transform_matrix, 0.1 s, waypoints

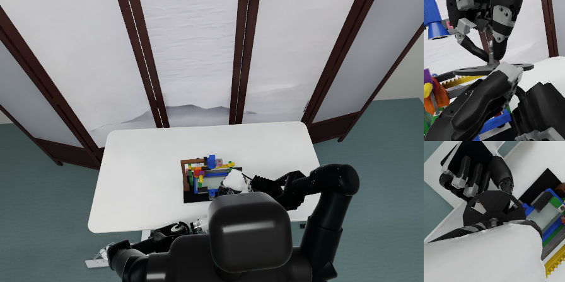R 324 -39 183, -14 20 -97, 70 72 5, 7, tips -18 145 183, -14 174 188, -25 143 149, -46 148 144, -68 151 138. L 324 -34 152, 95 -27 17, -22 -94 -26, 28, tips 44 117 189, 45 184 194, 49 130 149, 69 134 140, 89 138 129. Camera -104 41 1182, 57 -2 -82, -4 -100 -1
right matrix: -0.705 0.696 -0.135 0.324 0.668 0.716 0.202 -0.039 0.237 0.052 -0.970 0.183; gripper: 0.007; thumb: -0.018 0.145 0.183; index: -0.014 0.174 0.188; middle: -0.025 0.143 0.149; ring: -0.046 0.148 0.144; little: -0.068 0.151 0.138
left matrix: -0.229 -0.220 0.948 0.324 -0.210 -0.940 -0.268 -0.034 0.951 -0.260 0.169 0.152; gripper: 0.028; thumb: 0.044 0.117 0.189; index: 0.045 0.184 0.194; middle: 0.049 0.130 0.149; ring: 0.069 0.134 0.140; little: 0.089 0.138 0.129

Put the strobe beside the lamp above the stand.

right matrix: -0.698 0.703 -0.138 0.323 0.674 0.710 0.205 -0.038 0.243 0.050 -0.969 0.184; gripper: 0.000
left matrix: -0.229 -0.224 0.947 0.324 -0.208 -0.939 -0.273 -0.034 0.951 -0.259 0.168 0.152; gripper: 0.000; thumb: 0.045 0.121 0.189; index: 0.045 0.179 0.194; middle: 0.049 0.130 0.148
